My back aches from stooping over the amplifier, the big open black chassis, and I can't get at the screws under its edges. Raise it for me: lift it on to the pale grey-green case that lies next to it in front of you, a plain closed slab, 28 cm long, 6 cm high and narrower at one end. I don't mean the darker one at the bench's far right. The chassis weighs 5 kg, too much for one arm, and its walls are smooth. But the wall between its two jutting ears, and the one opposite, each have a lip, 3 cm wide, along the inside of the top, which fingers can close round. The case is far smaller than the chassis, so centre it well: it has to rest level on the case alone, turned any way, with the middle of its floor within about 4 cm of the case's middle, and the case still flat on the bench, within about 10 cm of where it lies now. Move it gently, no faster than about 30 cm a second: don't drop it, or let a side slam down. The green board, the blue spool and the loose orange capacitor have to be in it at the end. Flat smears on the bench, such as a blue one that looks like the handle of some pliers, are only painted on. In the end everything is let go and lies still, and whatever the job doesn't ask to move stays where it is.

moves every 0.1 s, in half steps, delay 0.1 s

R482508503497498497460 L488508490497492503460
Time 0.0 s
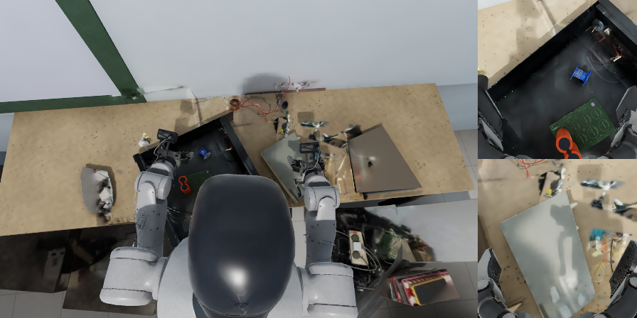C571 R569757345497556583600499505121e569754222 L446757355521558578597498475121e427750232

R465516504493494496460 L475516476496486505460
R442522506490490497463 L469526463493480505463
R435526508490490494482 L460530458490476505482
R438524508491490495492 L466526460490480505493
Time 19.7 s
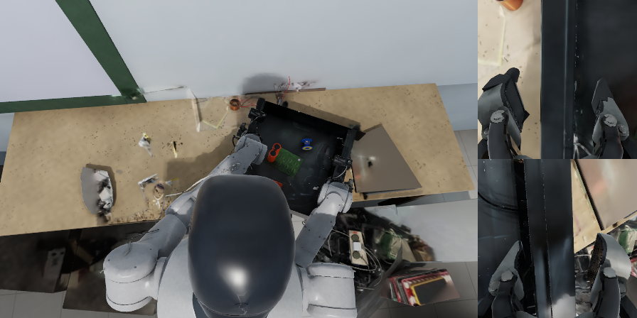C571 R612780323542578546589477460072e546754230 L517780379506577564592520467072e459731283

L498504499
L498504499
R498486499 L501488498
R497470500 L501472498
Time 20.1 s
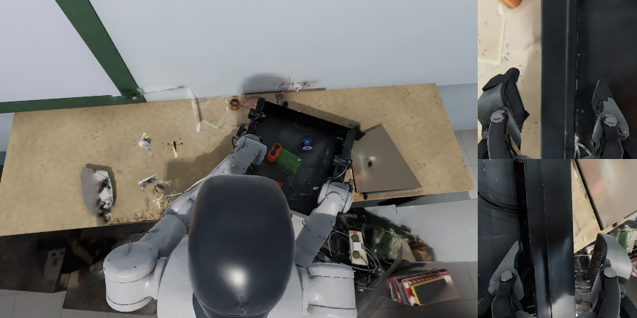C571 R612780322542579545589476460072e547754231 L516780378505578563592520467072e458731283

R496446505 L504450501
R493434505 L506438502
R509426505510500498500 L496430505508502497500
R523428504514500496500 L482428506512500495500e460504513
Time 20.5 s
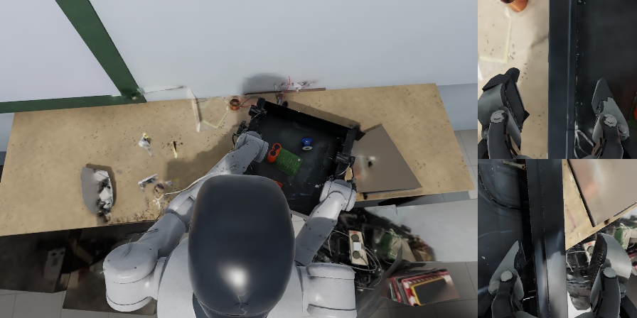C571 R611768322541578547589477460072e547754235 L517769379507576564592520467072e456731285

R525444498511500496500 L476446503510500495500e458504512
R521456500510500498500 L482458506508502497500
R511478499506500500500 L492478503505500497500
R503492500e490498505 L498494499
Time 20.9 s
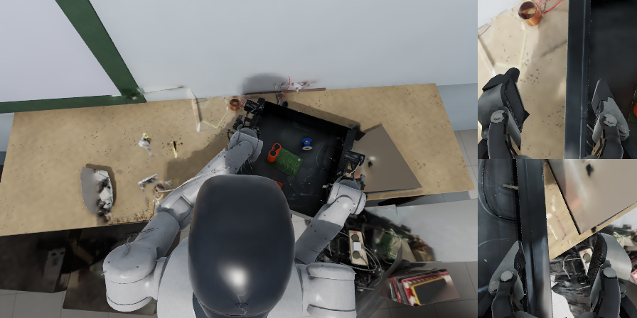C571 R615760322543574552588478459072e549754237 L513760379509573568593519468072e451732286

Re489498504
hold
hold
hold
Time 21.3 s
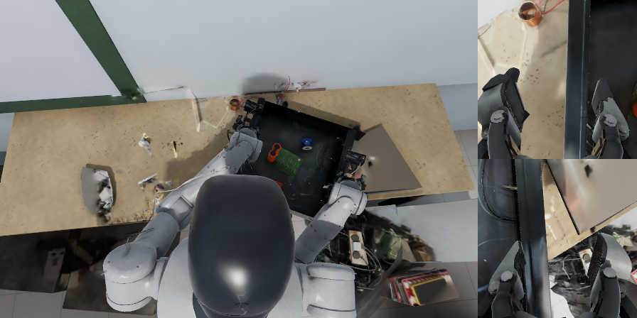C571 R615760322543574552588478459072e548754237 L513760379509573568593519468072e451732286

hold
hold
hold
hold
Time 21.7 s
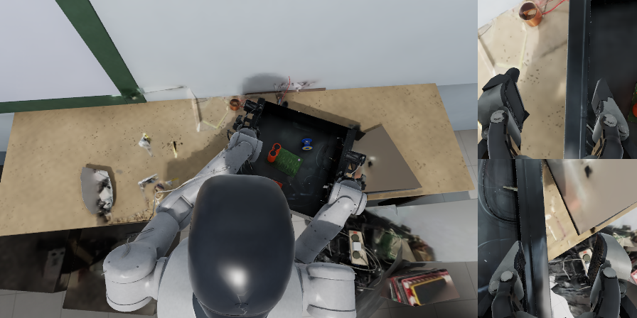C571 R615760322543574552588478459072e548754237 L513760379509573568593519468072e451732286

hold
hold
hold
hold
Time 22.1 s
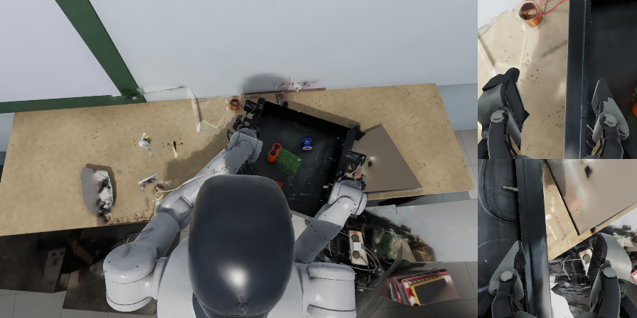C571 R615760322543574552588478459072e548754237 L513760379509573568593519468072e451732286

hold
hold
hold
hold
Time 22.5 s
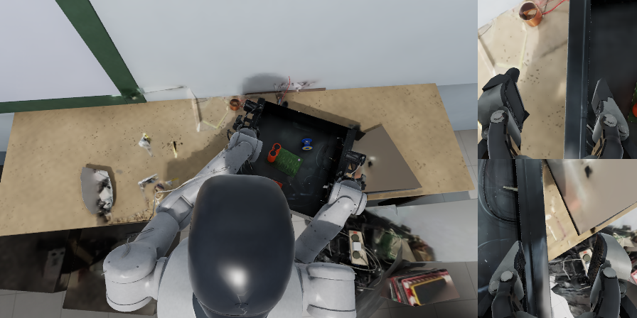C571 R615760322543574552588478459072e548754237 L513760379509573568593519468072e451732286

done
